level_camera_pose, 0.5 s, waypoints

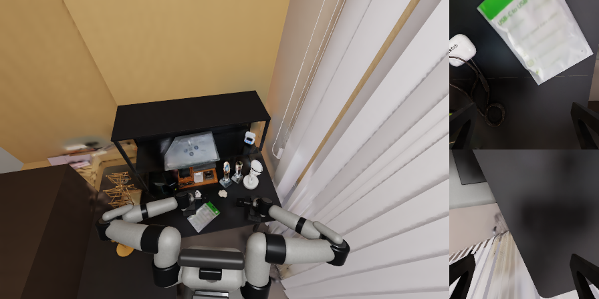R 179 1052 405, -11 99 8, 18 -6 98, 89. L -167 1058 435, 5 99 9, 12 8 -99, 89. Camera 1199, 2 78 63, 100 -2 0
R545763351489599508518494598089 L458764359505599509512508401089

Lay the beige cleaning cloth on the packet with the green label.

R546765358466589529545489589081 L475771369519595525551512415090
